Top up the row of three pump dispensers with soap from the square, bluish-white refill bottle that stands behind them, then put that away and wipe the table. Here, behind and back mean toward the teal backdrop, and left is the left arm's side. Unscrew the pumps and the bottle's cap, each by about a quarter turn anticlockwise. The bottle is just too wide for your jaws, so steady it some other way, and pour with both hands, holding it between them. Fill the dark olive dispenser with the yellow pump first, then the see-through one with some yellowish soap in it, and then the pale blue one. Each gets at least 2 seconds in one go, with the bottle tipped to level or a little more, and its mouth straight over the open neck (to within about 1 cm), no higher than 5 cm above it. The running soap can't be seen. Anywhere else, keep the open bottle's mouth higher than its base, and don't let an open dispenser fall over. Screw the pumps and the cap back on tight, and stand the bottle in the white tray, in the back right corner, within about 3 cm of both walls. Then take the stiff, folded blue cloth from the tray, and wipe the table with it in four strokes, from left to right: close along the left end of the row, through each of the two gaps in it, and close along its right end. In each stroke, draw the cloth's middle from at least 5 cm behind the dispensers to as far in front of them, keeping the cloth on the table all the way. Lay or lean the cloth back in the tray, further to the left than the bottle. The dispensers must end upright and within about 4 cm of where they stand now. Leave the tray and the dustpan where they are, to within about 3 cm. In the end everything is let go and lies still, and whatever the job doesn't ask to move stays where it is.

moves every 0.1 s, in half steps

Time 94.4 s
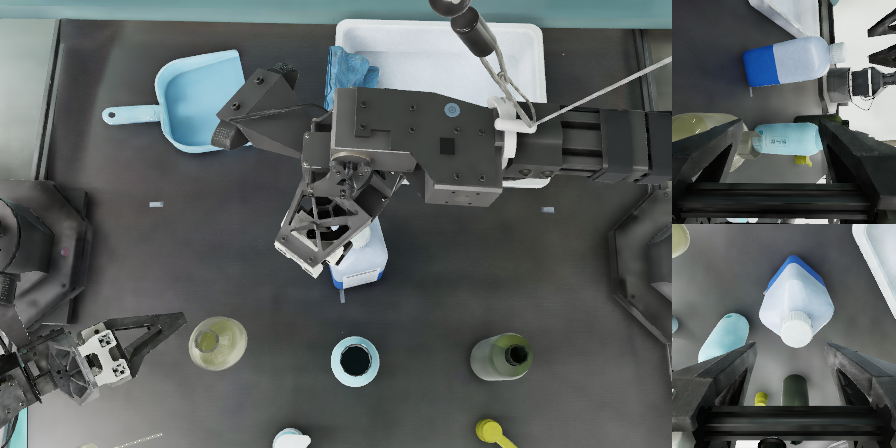C575 R504650291495600496560506580051 L459661269579534552543410493057

R513502494504508492500 L544490539527510501500
R503504495 L547490539532514505500
R501504494 L555490548541516506500
R499504496 L555492551541516506500
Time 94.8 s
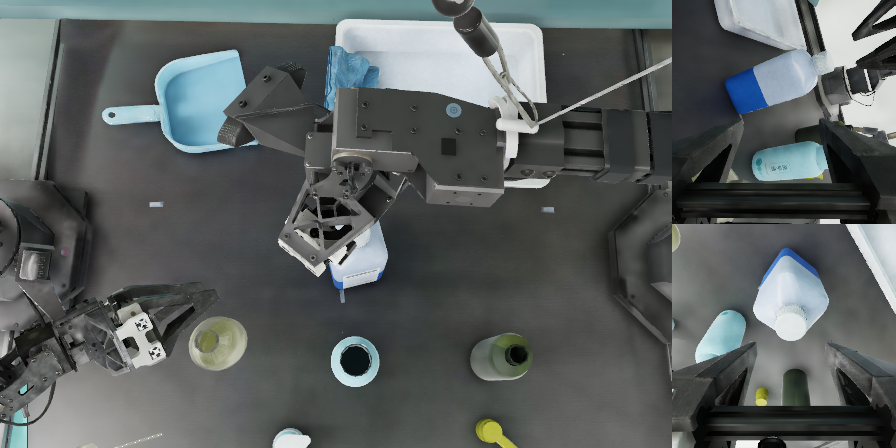C575 R505649291497600497561505579051 L467660276582526551544415472057

R499504496 L552494545542518507500
R499502496 L550498542543516509500
R500504497 L545502536544516510500
L542504533544518510500
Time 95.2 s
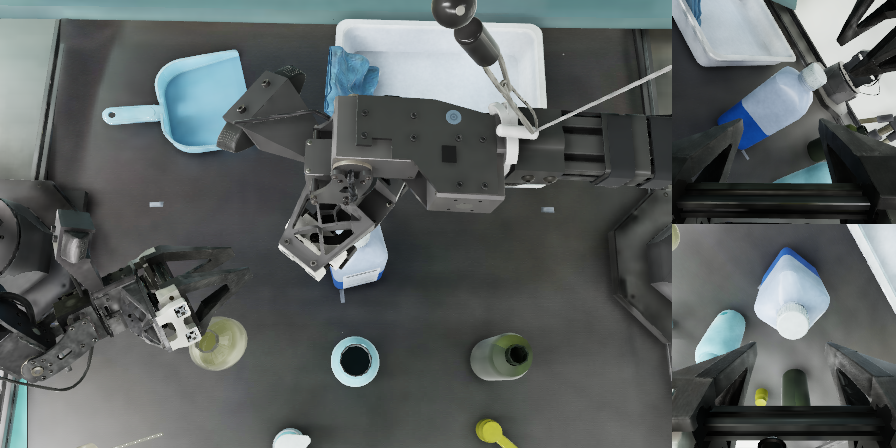C575 R505649290497600498561504579051 L475660283586517548544427447057

L538506528543520511500
L537506526542518510500
L536508522542518510505
L534510519543518511505
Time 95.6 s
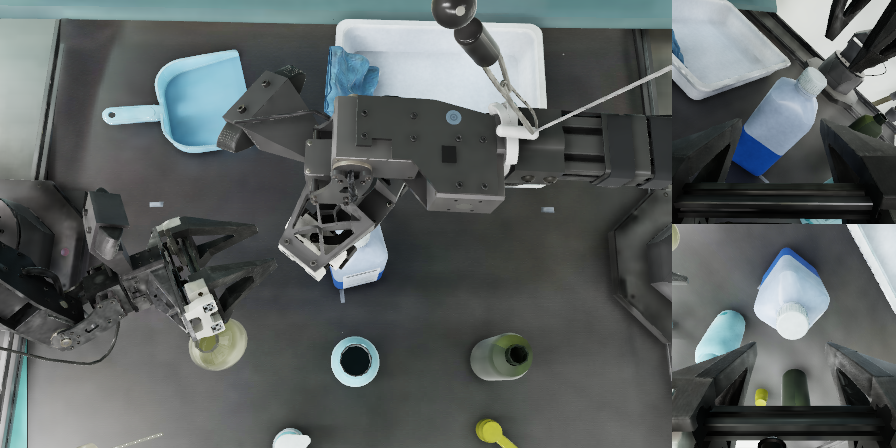C575 R505649290497600498561503579051 L482660288590512541540445427061

L531512516543520511500
L530512512542520510500
L529512507542520510500
L528512503540520508500
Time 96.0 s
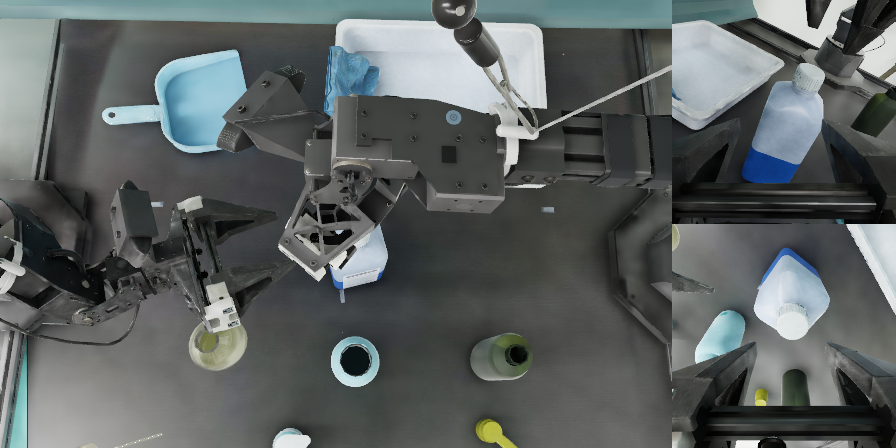C575 R505650290497600498561503579051 L487662290594508532533468411062

L518510503526514507500
L517508499524512504500
L517508499524514504500
L517506499524514504500
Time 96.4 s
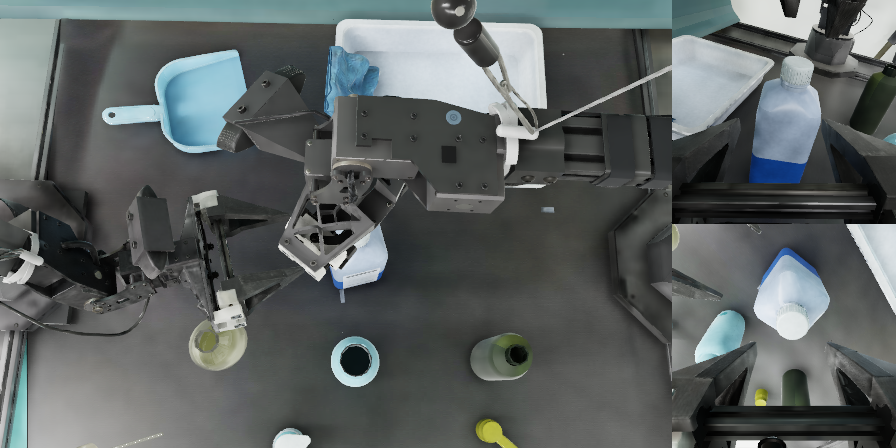C575 R505650290497600498561503579051 L490664289597507524525482405062

L516506500525512503500
L515506496524512501500
L516504495524514501500
L513500497517510499500
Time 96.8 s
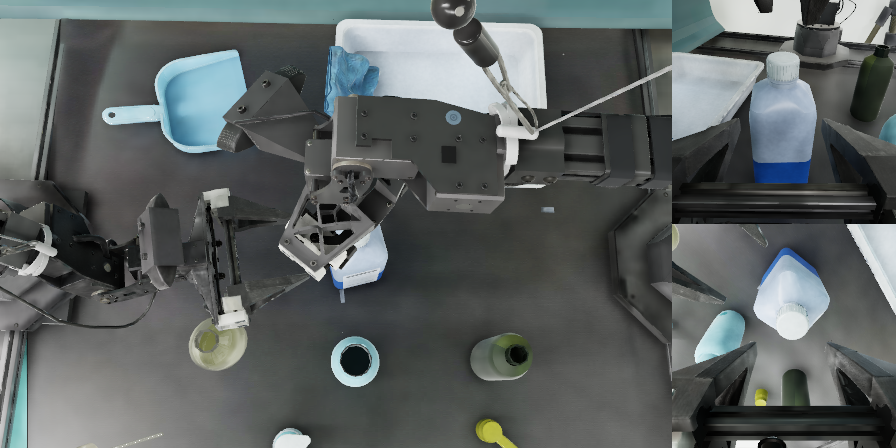C575 R505650290497600498561503579051 L492665288598506516517496401062

L510498502510504500500
L507496502
L505498503
L507496505
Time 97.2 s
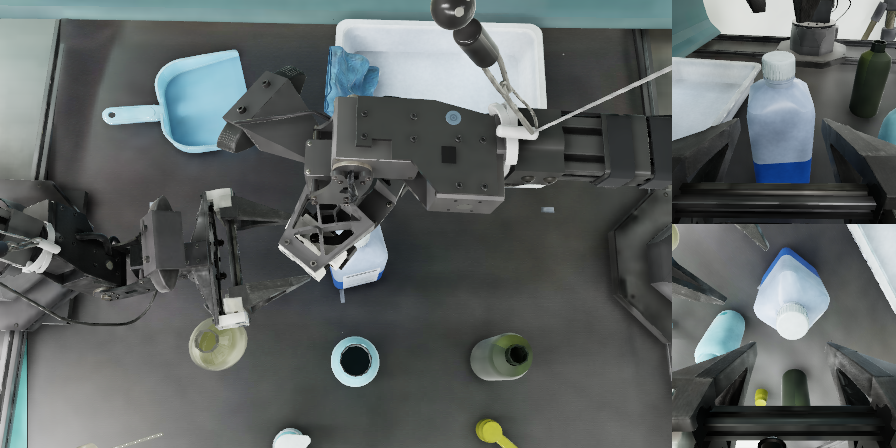C575 R505650290497600498561503579051 L492666287599506515515499401062

L507496505
L505496503
L504496502
L503496500
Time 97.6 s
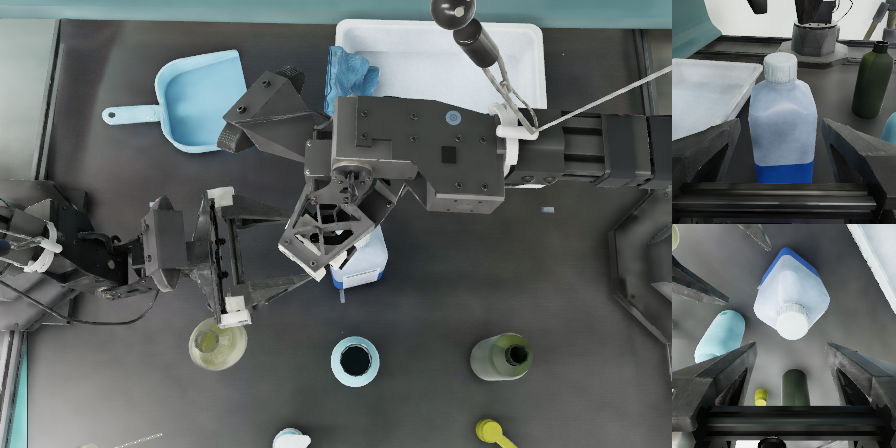C575 R505650290497600498561503579051 L492665288599505515515499401062

hold
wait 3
R501518504 L527496504
R505536509 L552492507
R505528509 L542492507
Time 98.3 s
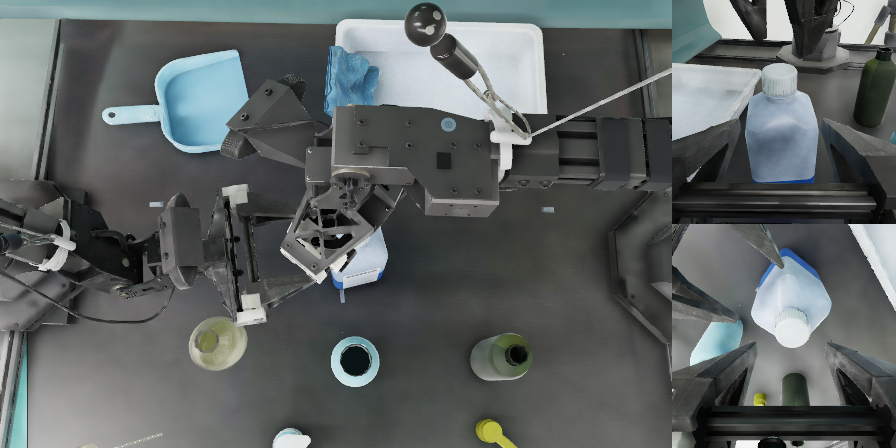C575 R505654290498600498561503579051 L497664289599505516516499401062

R504522507 L540498508
R502518506 L542500504
R502518506 L543502506
R502514506 L538500505
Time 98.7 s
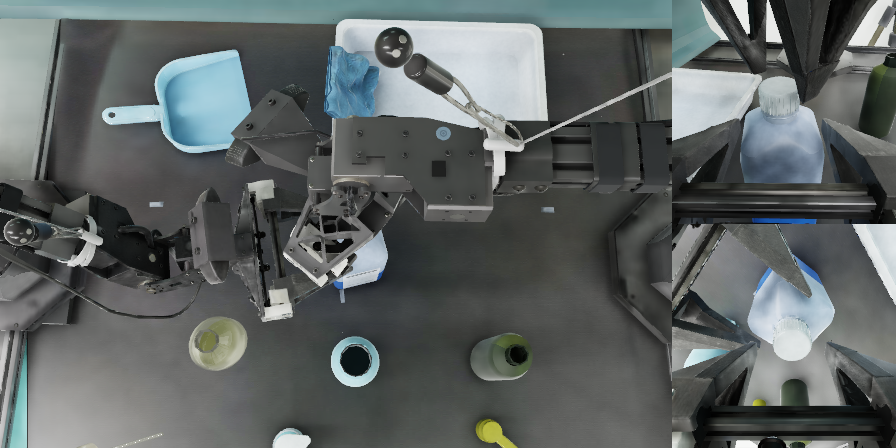C575 R506658290498600498561503579051 L504665290599505516516499401062

R502510506 L524508504
R502506506 L513512500
R502504506 L506516501
R501502504 L504510499
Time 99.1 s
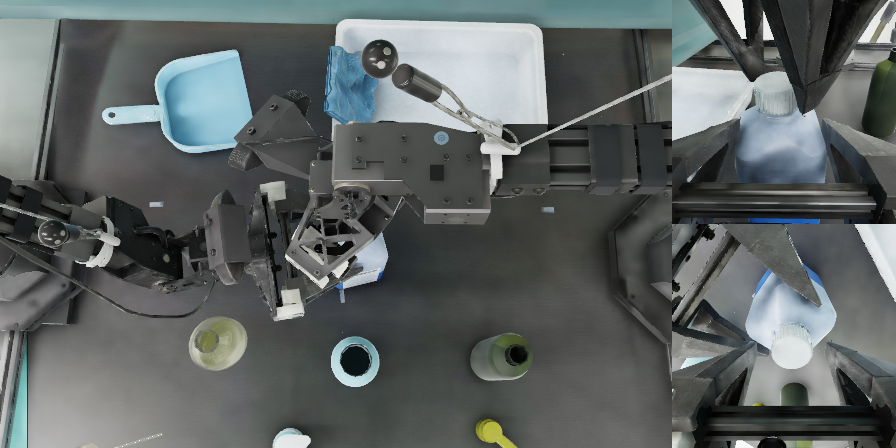C575 R506661290498600498561503579051 L507667290599505516516500401062

R501498504 L502510499
R501496504 L499514498
R501494504 L496520498
R501494504 L496520498
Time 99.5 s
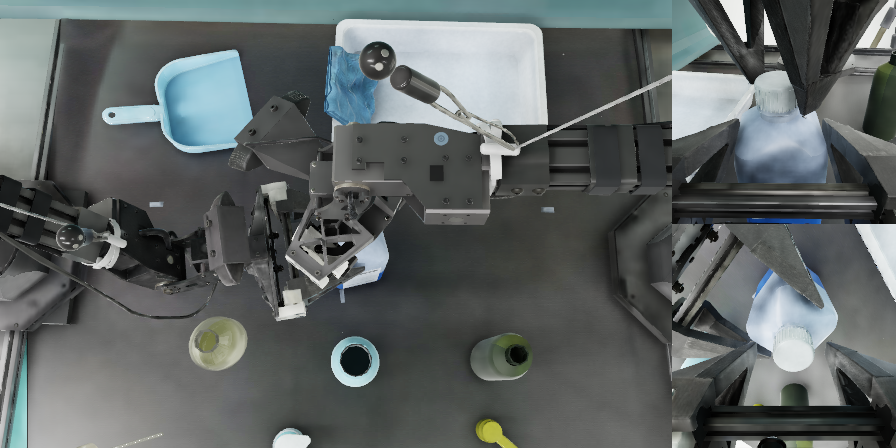C575 R506661290498600498561503579051 L507667290599502516516500401063

R501494504 L497518500
R501494504 L496518498497502505500
R501494504 L496518498497502505500
R501496504 L496518498497502505500
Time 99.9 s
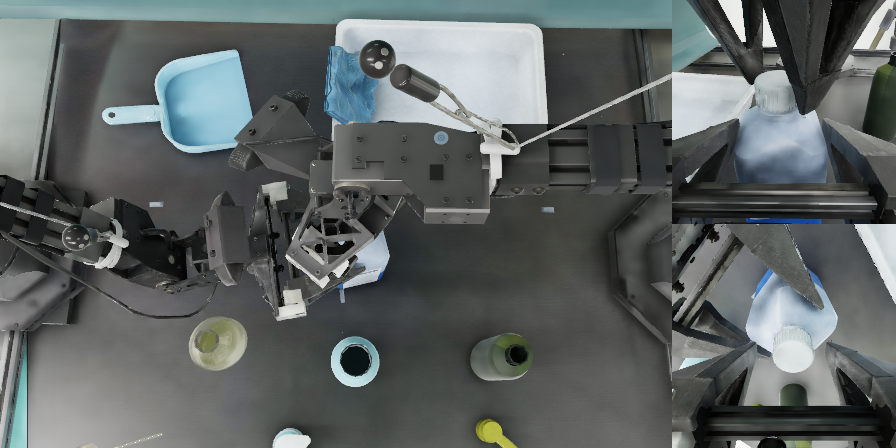C575 R506661291498600498561503579051 L507667290599502515515500401063

R500494503500500503464 L496516498497500505492
R500494500500500503464 L496518498497500505492
R498496501501500502478 L494518499497500505492
R500498503500500500486 L494518499497500505490
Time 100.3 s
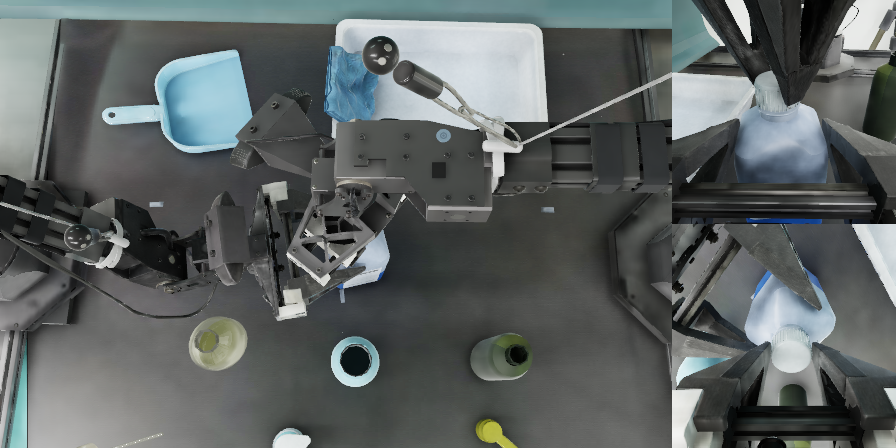C575 R506661291497600498561503579030 L507667290599501515515500401062

R500496500500500500486 L494520499497500505490
R500496500500500500486 L494518499497500505490
L494518499496500508490
R498496501 L496518498498500507490
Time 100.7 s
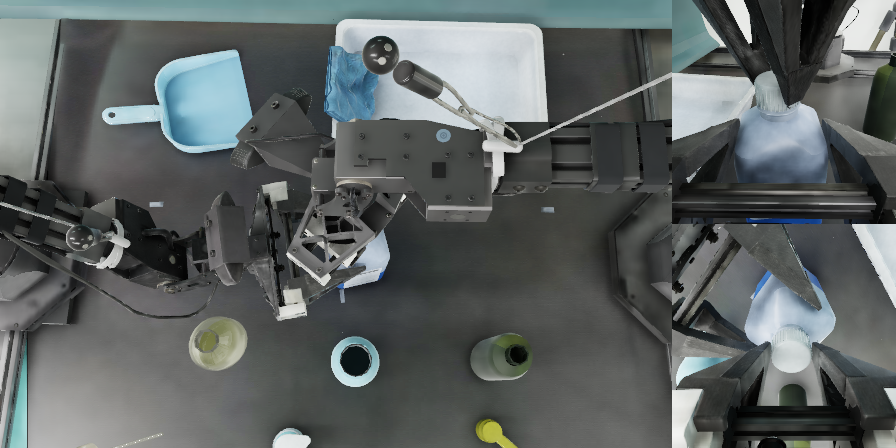C575 R506661291498600498561503579030 L508667290599501516516500401062

L494518499498500507490
L494518499496500508490
L493518498498502507490
L493518498497500505490
L494518499497500505490
L493518498498502507490
L493518498496500508490
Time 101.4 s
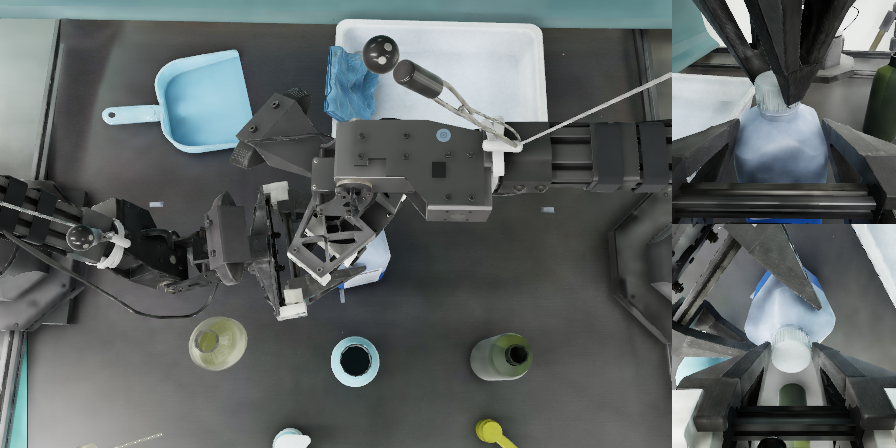C575 R506661291498600498561503579030 L508667290599501515515500401062

L493518498498500507490
R497498500500456503490 L493518498498500507490
R497498500500414503490 L492520499498500507490
R499500498498392501490 L493518498498502507490
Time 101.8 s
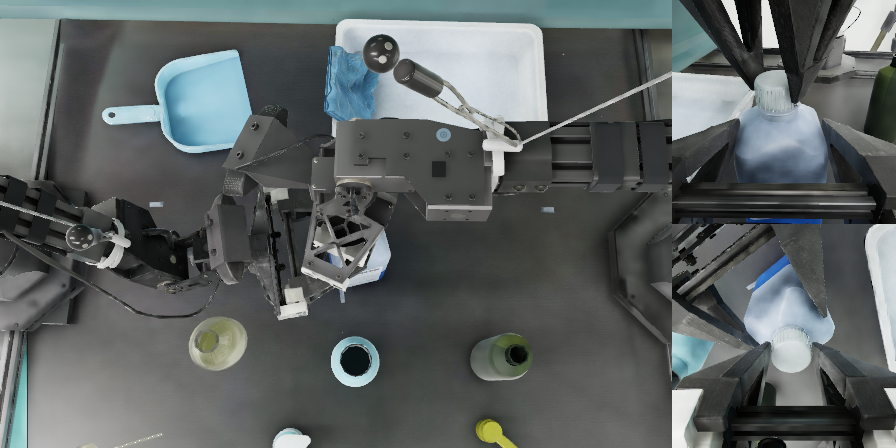C575 R506661292499600497530504595030 L508667291599501516516500401062

R499500498500390500490 L493518498498502507490
R502500499501388502490 L492518496498502507490
R499498498500388503490 L492520496498502507490
R500498500501414502490 L492520494498502507490
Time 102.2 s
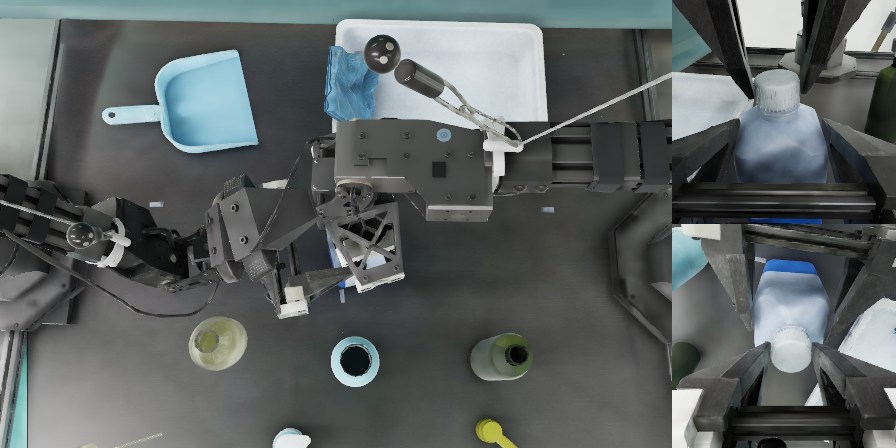C575 R504661291501600495461505592030 L508667291599501516516499401062

R500496497500442503490 L492518494498502507490
R500496497500454503490 L492518494498502507490
R502498499501456502490 L492518494498502507490
R500502497500458500490 L492520494498502507490
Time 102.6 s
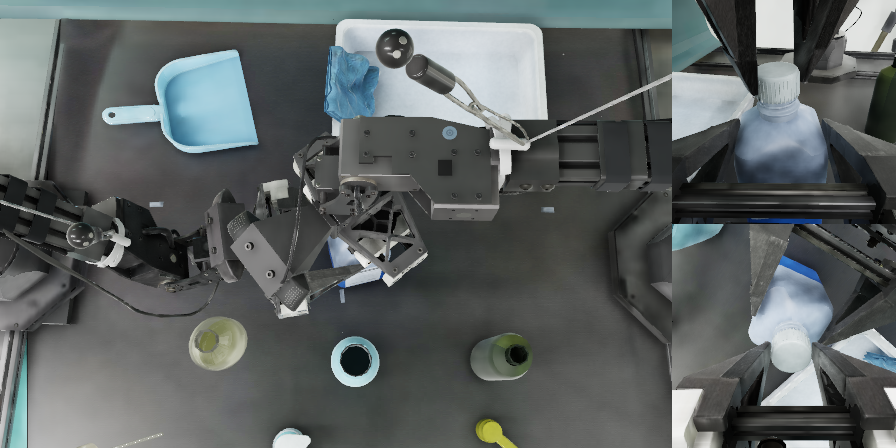C575 R504659291502600495434505575030 L508667291599501516516499401062

R502502499500458500490 L492518494498502507490
R499492498500472500490 L492518494498502507490
R499484498501488502490 L492518494498502507490
R499484498 L492518494498502507490
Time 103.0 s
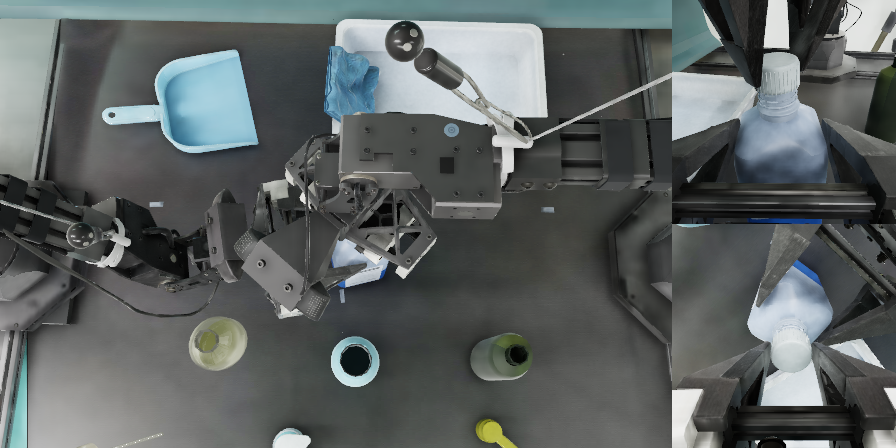C575 R504657291502600496423504564030 L508667291599501516516499401062

R499492498 L492518494498502507490
R502494496 L492518494498502507490
R505494496 L492518494498502507490
R506490495 L492518494498502507490
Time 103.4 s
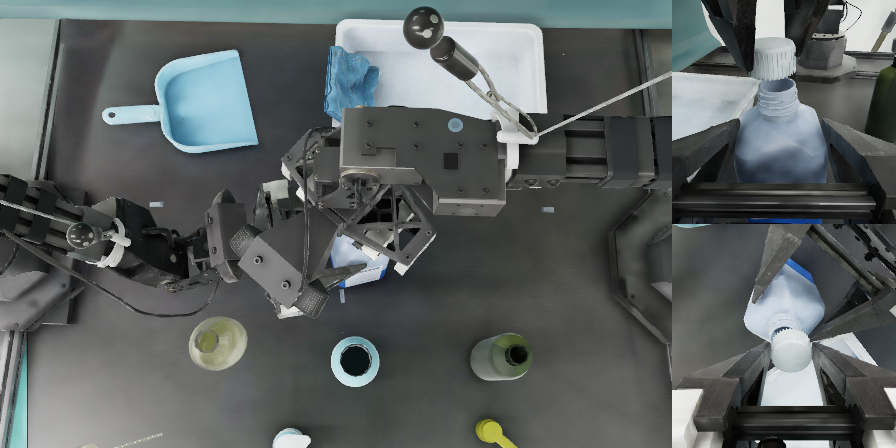C575 R503654291501600497423503564030 L508667291599501516516499401062

R506490495 L492518494498502507490
R505494496 L492518494498502507490
R505498496 L492518494498502507490
R505504496 L492518494498502507490
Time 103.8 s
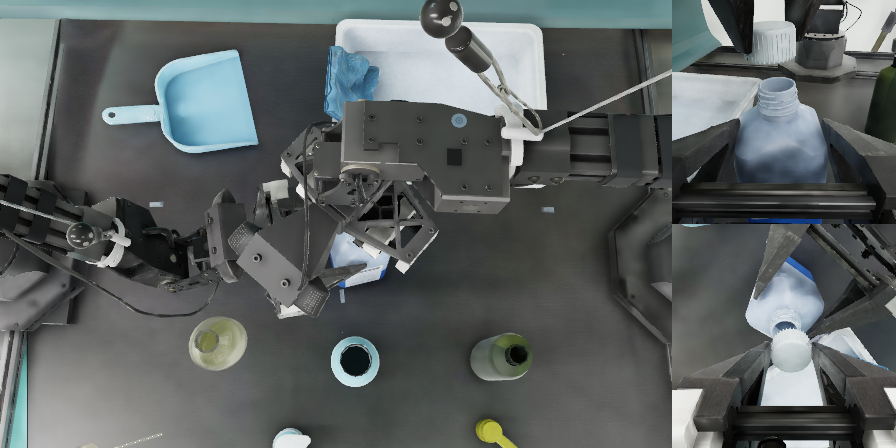C575 R503652291501600497423503564030 L508667291599501516516499401062

R505506496 L492518494498502507490
R505508496 L492518494498502507490
R505508496 L492518494498502507490
R505508496 L492518494498502507490
R505506496 L492518494498502507490
R505506496 L492518494498502507490
R503504495 L492518494498502507490
R502504496 L492518494498502507490
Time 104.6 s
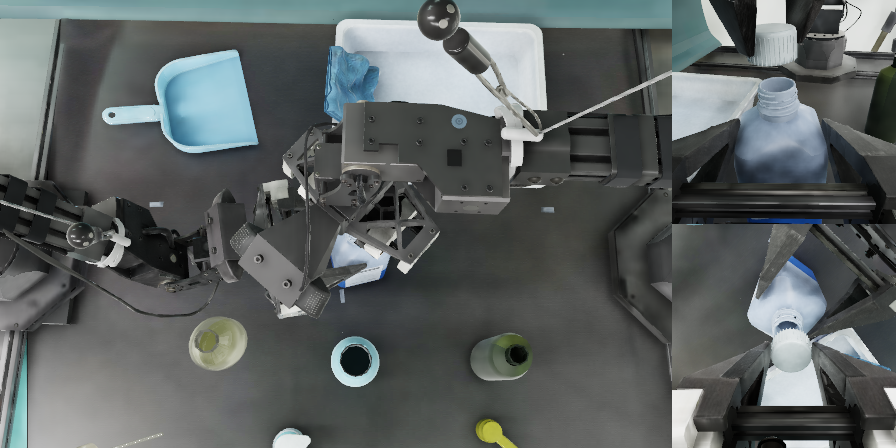C575 R504653291502600496423504564030 L508667291599501516516499401062

L492518494498502507490
L492518494498502507490
L493518495498502507490
L492518494498502507490
R529500504 L493518495498502507514
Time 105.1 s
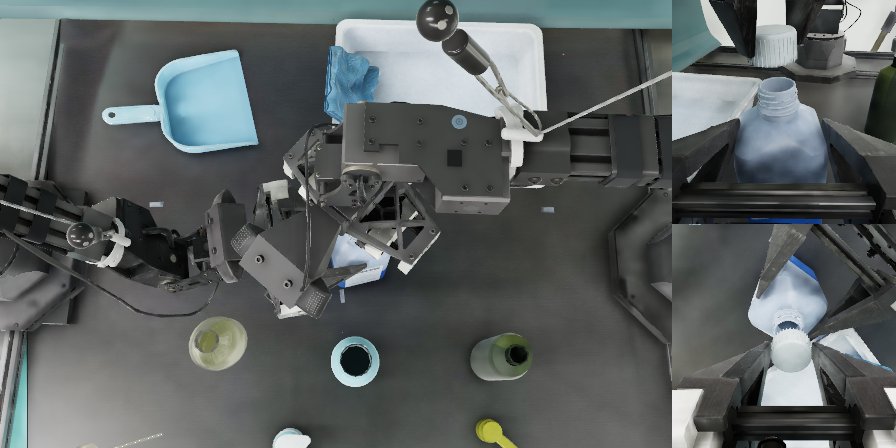C575 R504653291502600496423504563030 L508667291599501516516500401062

R558502507499498498490 L493518495498502507500
R567500510 L492518494498502507500
R563522511497498500490 L493516495498502507500
R559546509496498498490 L493516495498502507500
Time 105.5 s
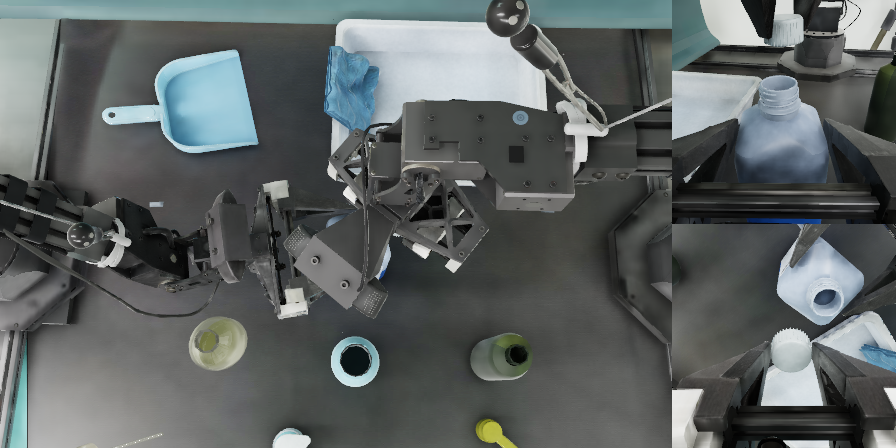C575 R515655291502600495421505561030 L508668291599502516516500401064

R559562509496498495490 L493514495
R539544507 L493514495
R534548503499498498490 L493514495
R537562501 L493512495
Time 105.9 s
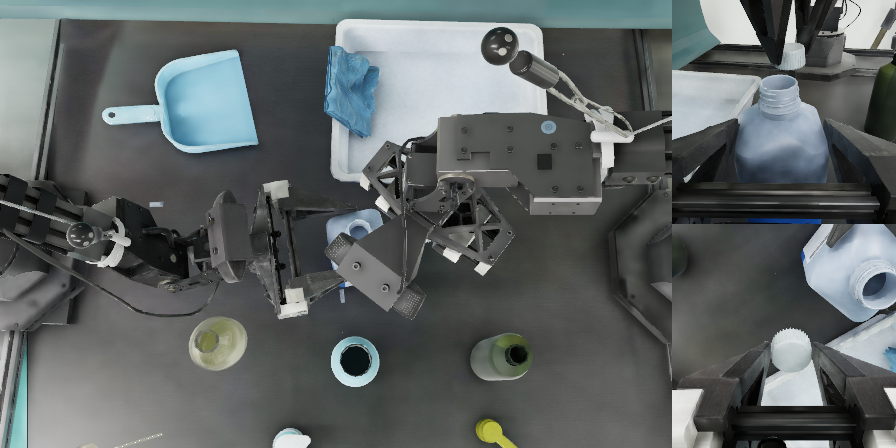C575 R523663291503600494420506560030 L508668291599502516516500401065

R541574500499496498490 L493514495
R528554503 L495514497
R526556500500496497490 L493502495
R530566496503496497490 L492488496
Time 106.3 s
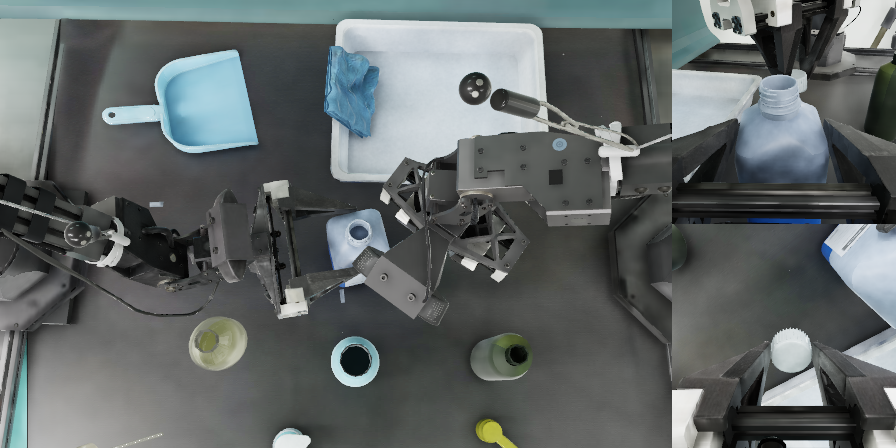C575 R529673291503600494419506558030 L508668291599503516516499401065

R535580495503494497490 L491476495
R526556494503494497490 L491478495
R524558491503490497490 L470478491
R525564490504490499490 L456476490
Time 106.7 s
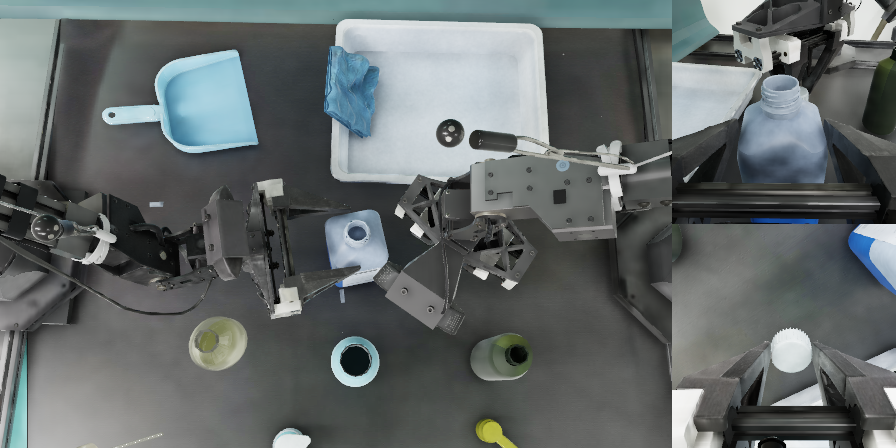C575 R533682290502600496417504555030 L505667291599507516516499401065

R525570490504488499490 L449476488
R519552492503492497490 L464480491
R515546496502494496490 L466482489
R513548497502496493490 L464484494
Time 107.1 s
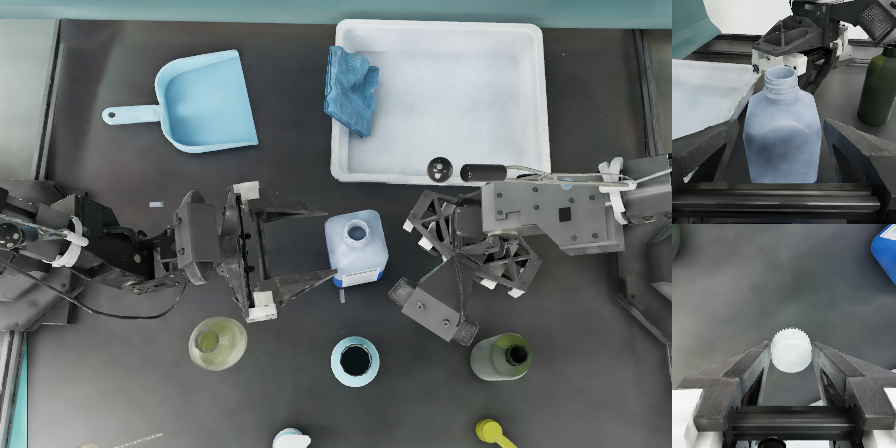C575 R535688289500600497414501552030 L499666289599507516516499401065

R513550497502496493490 L462484492
R510546497502496493490 L468484493
R510540497502496493490 L472486492
R510538497502496493490 L475488492
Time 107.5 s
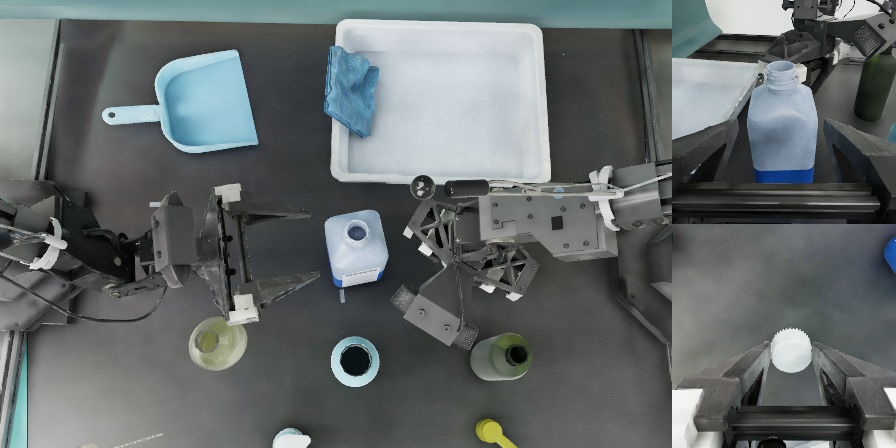C575 R536693289500600498414501550030 L494665289599507516516499401065

R510532497502498493490 L482488494
R512532498501498492490 L489488496
R509534498499498493490 L492490496
R510538500499500493490 L493490498
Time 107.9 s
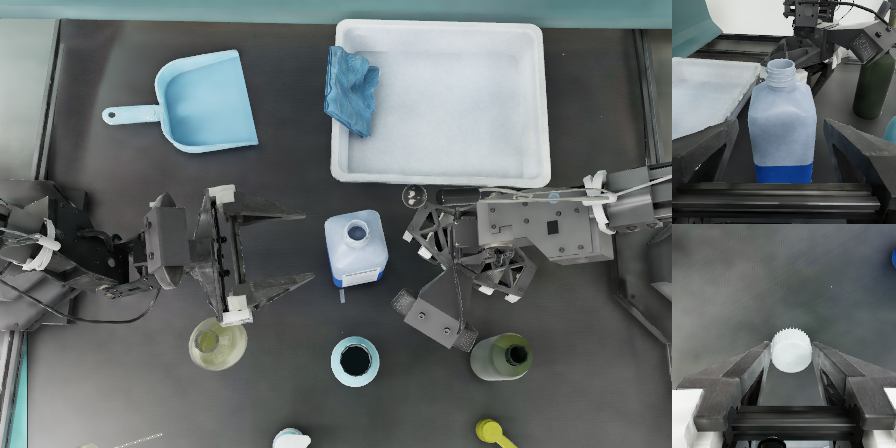C575 R536695289500600498413500550030 L493665288599506516516499401065

R510530500501500494490 L495490497
R510524500501500492490 L495488497
R511522501501500492490 L496494495
R510520500501500492490 L497496497
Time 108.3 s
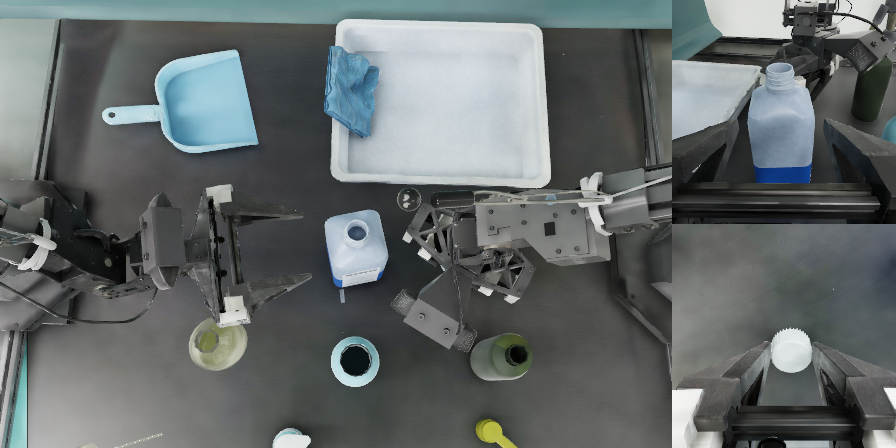C575 R536696289500600498413501550030 L492664288599505515515499401065

R508518501501500494490
R508518501501500494490
R507514499
R507510499
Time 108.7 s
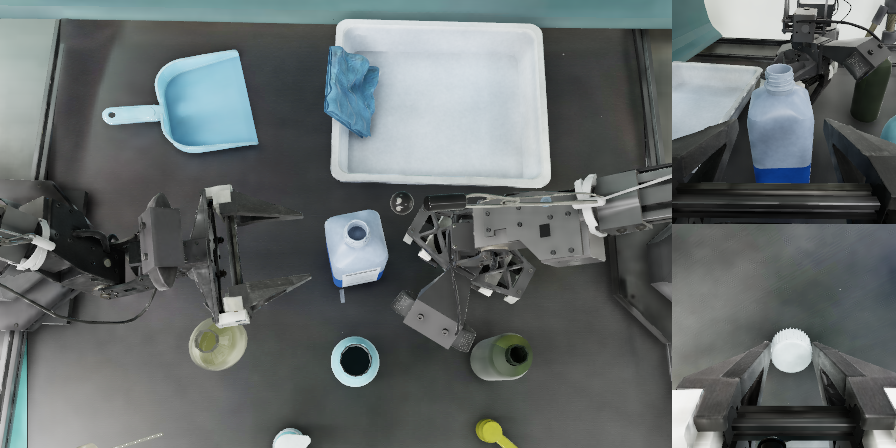C575 R537698289502600499413502550030 L492664288599505515515499401065

R504506499
hold
hold
hold
R498500501500500500521
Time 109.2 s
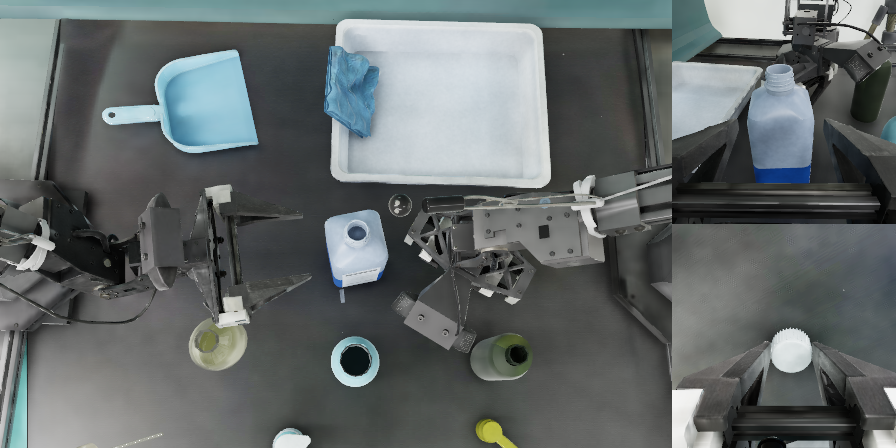C575 R537699289502600499413503550032 L492664288599505515515499401065

R500500500500500500521
R500500500500500500515
hold
hold
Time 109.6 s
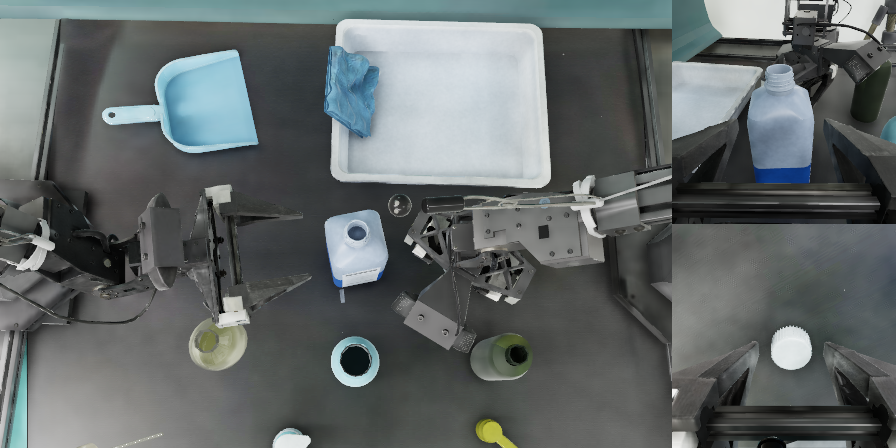C575 R537699289502600499413503550049 L492664288599505515515499401065

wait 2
R499470498 L501500494491498508500
R497440500498504501500 L503500487481496515500
R492436499497504505500 L504498486483498514500
R483436501489514512500 L504494486480498516500
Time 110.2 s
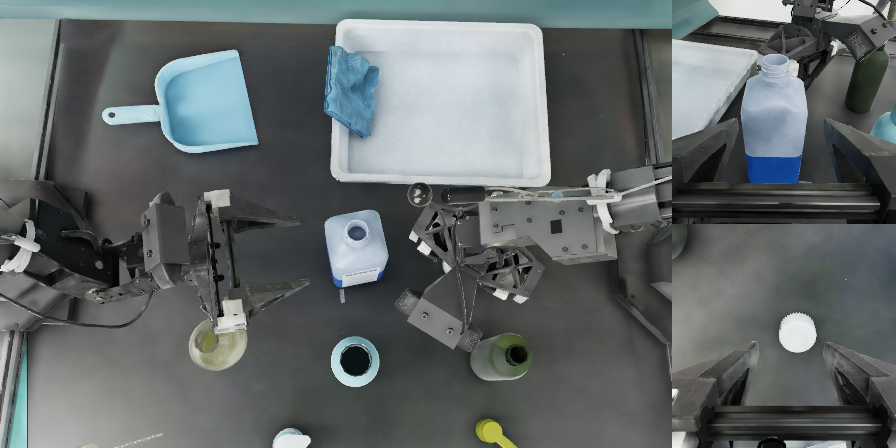C575 R538693288504600497414505551049 L491665286598515516517492402065

R477440503480522516500 L504494489477496519500
R472444510475528520500 L501492489472496523500
R470452511474530522500 L498494491469496522500
R472462510474532522500 L498494494469498522500
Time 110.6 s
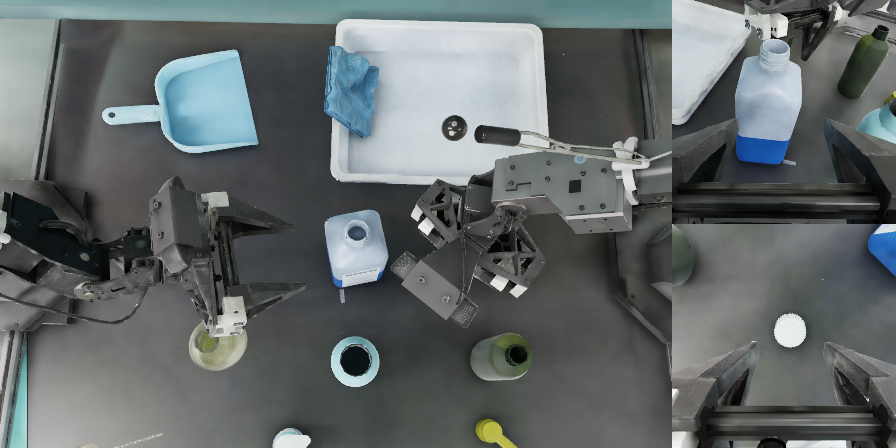C575 R535686288494598483423506563049 L490665284594531514521479404065

R470468511472532523500 L497494497469498522500
R473476512472530520495 L497494503469498522500
R473482512472530520495 L495494504469500522500
R473486512472532520495 L495494504468504521500
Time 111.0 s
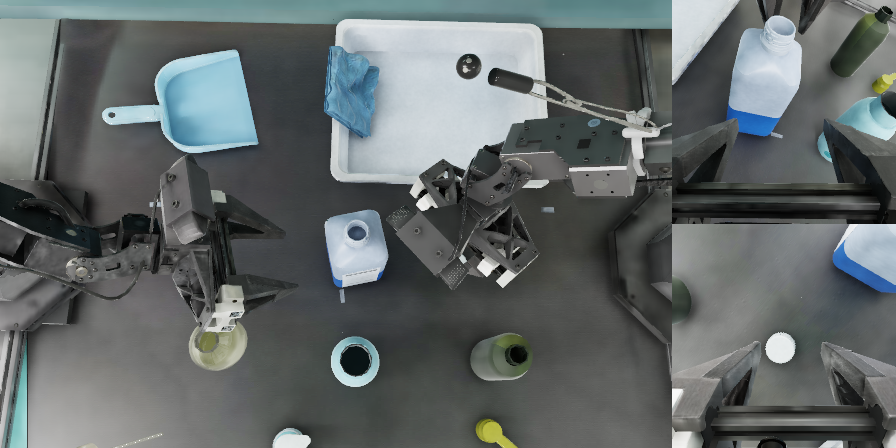C575 R531684289480593469434510574045 L487666283588547506525466409065

R470486511474532522500 L497494503468506521500
R470488511474532519500 L500494503465510521500
R469488513474534519500 L500494500461512519500
R469492513476534517500 L504496499460514514500
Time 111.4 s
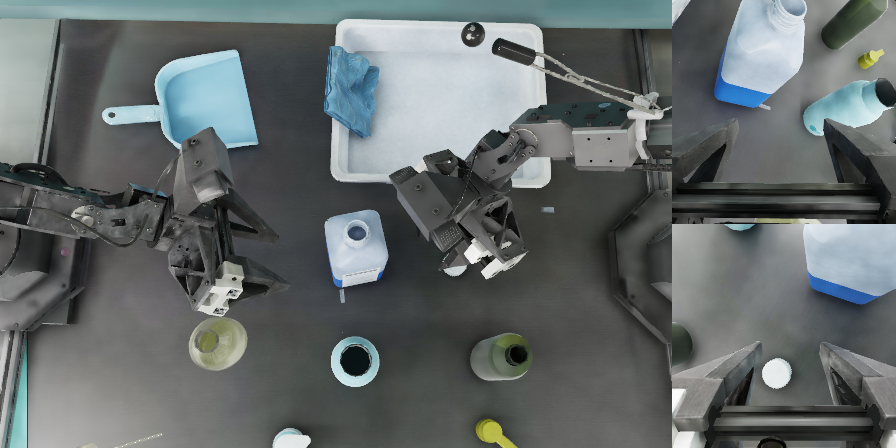C575 R526682290464584460447516583043 L484667283580559489524452416065

R467496514474536516500 L509494498459514510500
R466496512474536516495 L516500497457514507495
R466494512475536513495 L518506500458516506495
R466492512475536513495 L523512502457516501500
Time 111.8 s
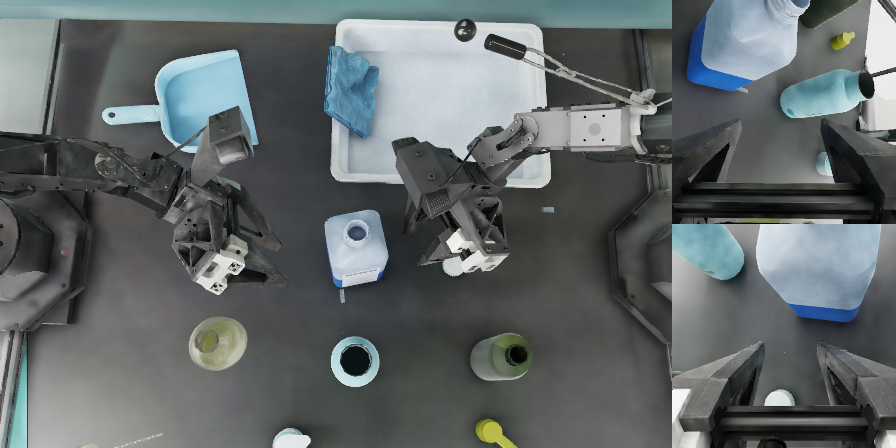C575 R521681291448574457463526589038 L485667282575557468519434427060

R466490512475536513500 L525514503456514500500
R476492512484524508500 L529518504453512497500
R489496512493512504500 L529522507455510495500
R495498509 L529526510455508493500
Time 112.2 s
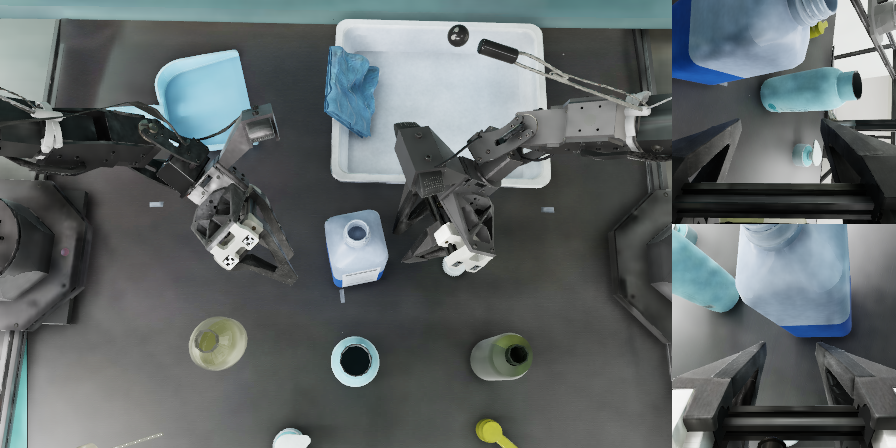C575 R517681291441569458472532591037 L488672281572546448513418445060

R498498507 L524526511460504492500
R498498510 L522520511468502493500
R499498508 L519516510477500493500
R499498508 L516512510481498495500
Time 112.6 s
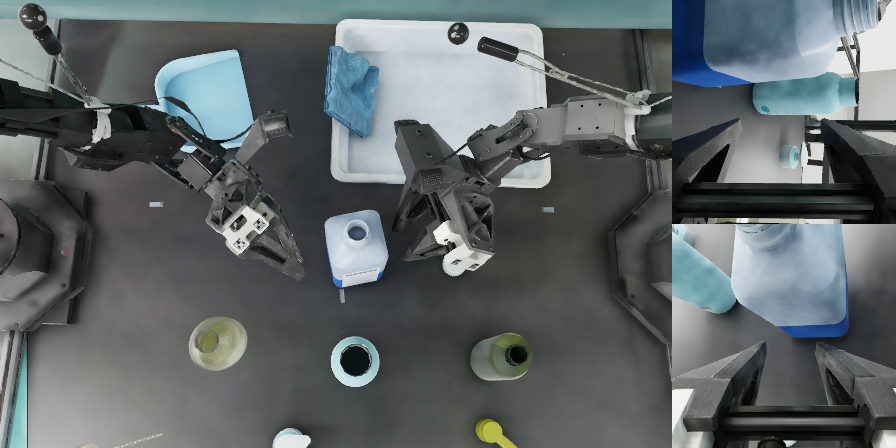C575 R517681292440568458473532591037 L489676282572535440510409460060

R498498504 L513510510482498494500
L513510513485498494500
L513512513485498494500
L513510513486498496500
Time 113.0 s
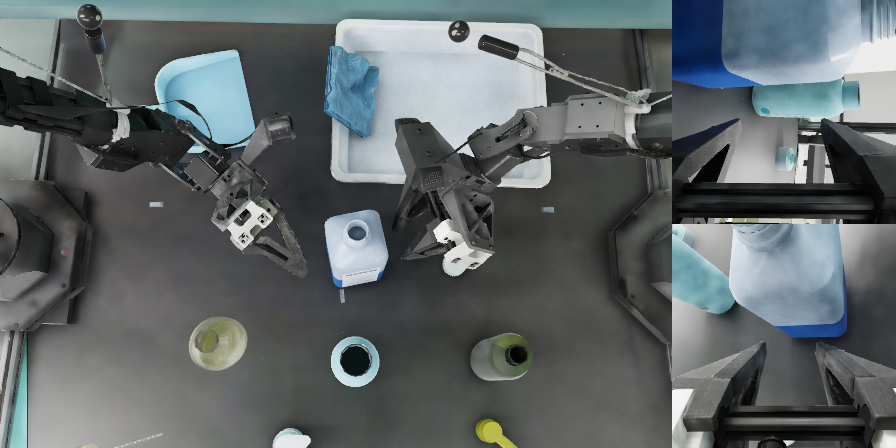C575 R517681292440568458473532591037 L490679282572529437509406467060

L510508510488498495500
L510502510491498495500
L510500510495498497500
L509496508
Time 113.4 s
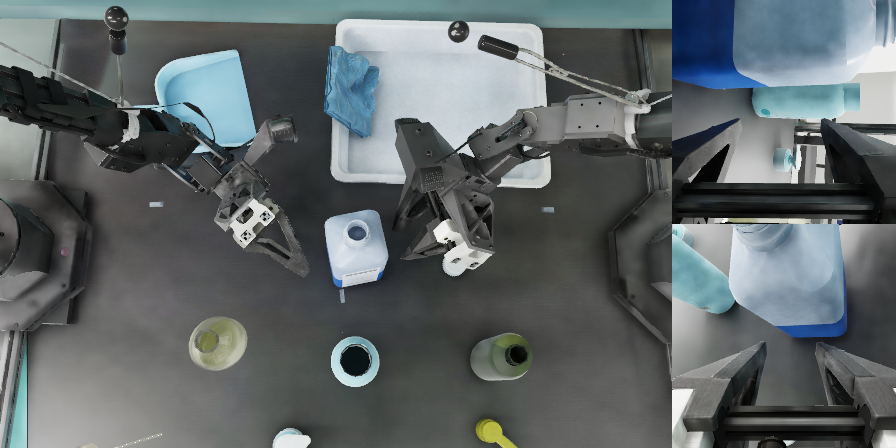C575 R517681292440568458473532591037 L491680282572526436509405471060

L508496509
L508496509
L508496509
L506496508
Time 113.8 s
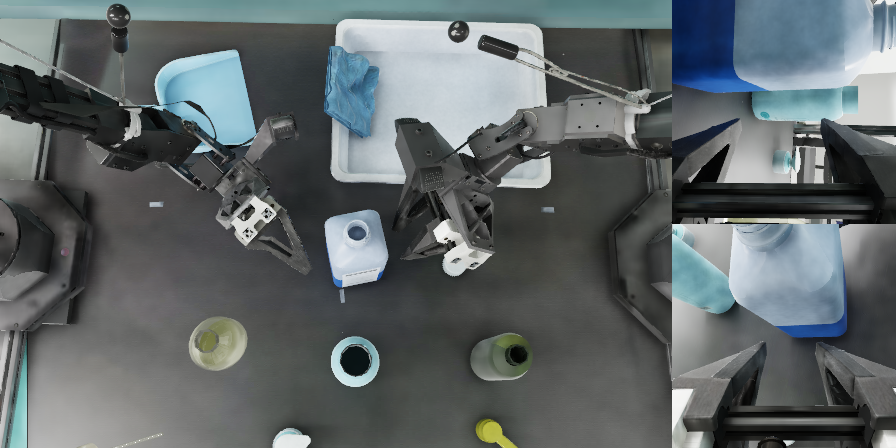C575 R517681292440568458473532591037 L491680283573525436508405471060

L504498505
hold
hold
hold
R492500496500502500500 L509500505
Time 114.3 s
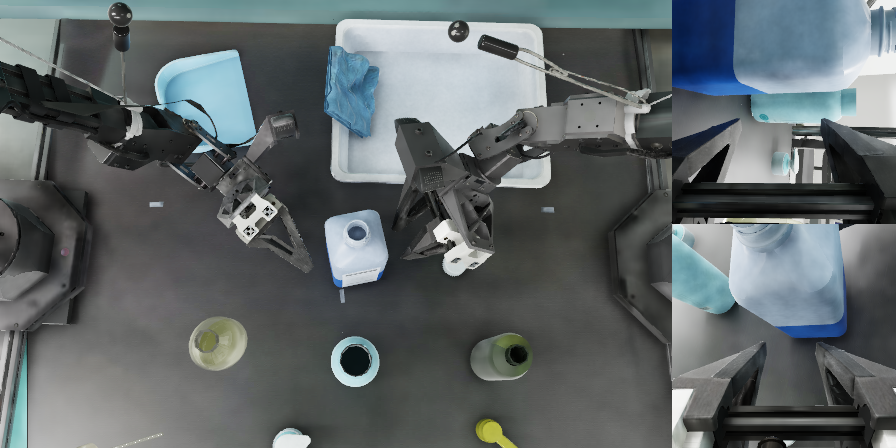C575 R517681292440568458473532591037 L492680284573525436508404472060

R483502495499506498500 L519502510500502500500
R479504494500506497500 L524502511500504500500
R481504490 L523504509500506500500
R484504487 L521502506
